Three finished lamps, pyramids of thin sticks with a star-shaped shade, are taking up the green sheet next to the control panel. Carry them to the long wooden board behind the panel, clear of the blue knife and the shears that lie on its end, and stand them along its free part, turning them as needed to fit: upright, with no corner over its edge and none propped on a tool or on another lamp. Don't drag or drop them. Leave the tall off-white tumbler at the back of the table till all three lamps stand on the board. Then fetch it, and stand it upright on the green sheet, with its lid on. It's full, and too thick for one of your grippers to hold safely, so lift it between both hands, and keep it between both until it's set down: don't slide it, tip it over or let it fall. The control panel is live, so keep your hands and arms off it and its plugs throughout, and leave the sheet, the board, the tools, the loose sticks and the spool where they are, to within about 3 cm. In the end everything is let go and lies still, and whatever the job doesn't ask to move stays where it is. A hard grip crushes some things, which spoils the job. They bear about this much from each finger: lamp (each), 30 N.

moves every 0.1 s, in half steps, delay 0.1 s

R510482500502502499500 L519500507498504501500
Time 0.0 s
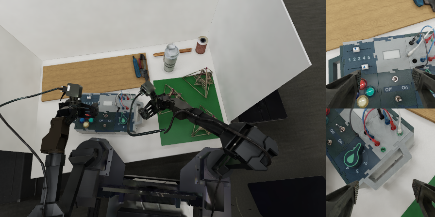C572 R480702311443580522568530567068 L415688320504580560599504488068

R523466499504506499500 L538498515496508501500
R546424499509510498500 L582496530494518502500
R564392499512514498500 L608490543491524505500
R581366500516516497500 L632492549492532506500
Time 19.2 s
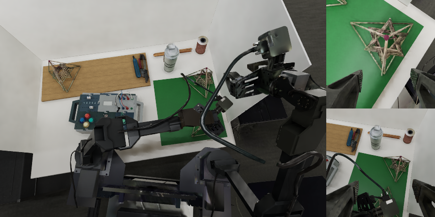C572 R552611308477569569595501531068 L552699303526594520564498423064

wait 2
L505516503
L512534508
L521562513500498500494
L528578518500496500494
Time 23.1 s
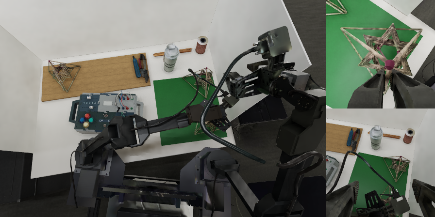C572 R552611308477569569595501531068 L559698307525595520565499424005

hold
hold
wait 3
L485488504
L472474510
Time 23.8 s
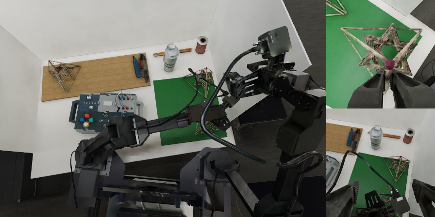C572 R552611308477569569595501531068 L559697307526594520565498424005

L441448523
L417434535
L393418547
L382414551
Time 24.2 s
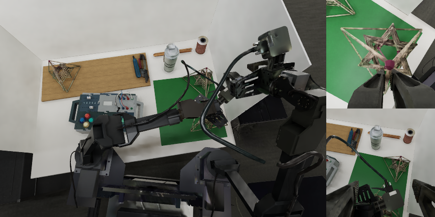C572 R552611308477569569595501531068 L548683311528594521564498423005

L372418552
L367428553
L359448555
L354464556
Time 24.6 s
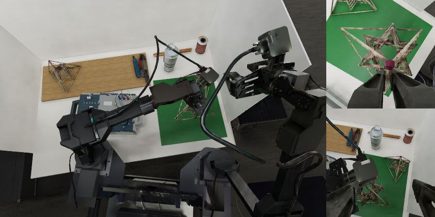C572 R552611308477569569595501531068 L525665320529593521564498423005

L348488558497498505500
L347506560497498505500
L347520560497498505500
L348526561494496505500
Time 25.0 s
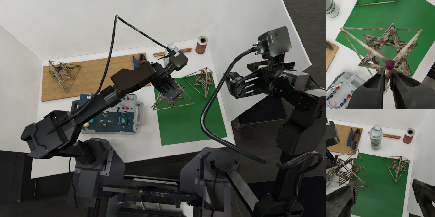C572 R552611308477569569595501531068 L495659331529593523563499422005

L348530561494496505500
L348532561493496504500
L347532560493496504500
L348532561490496503500
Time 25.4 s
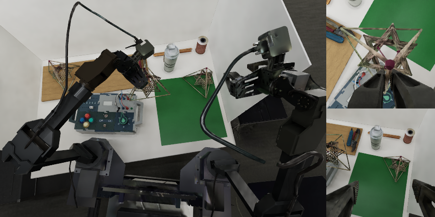C572 R552611308477569569595501531068 L472659341529593524563501422005

L348532558490496503500
L348532558488496502500
L348532558490496500500
L351530561489494499500
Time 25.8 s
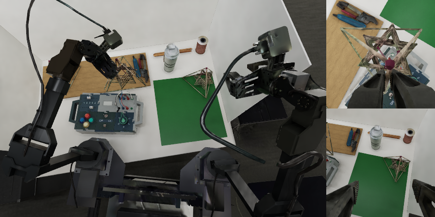C572 R552611308477569569595501531068 L444660350527593524562502422005

L351526564490494498500
L351526564490496498500
L347524567490496498500
L347524567491498495500
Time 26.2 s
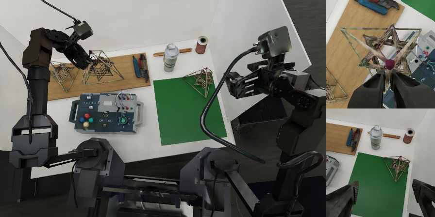C572 R552611308477569569595501531068 L414660362526594524563502422005

L349538566491498495500
L349550566492496494500
L368588557492496494500
L385620549492498494500
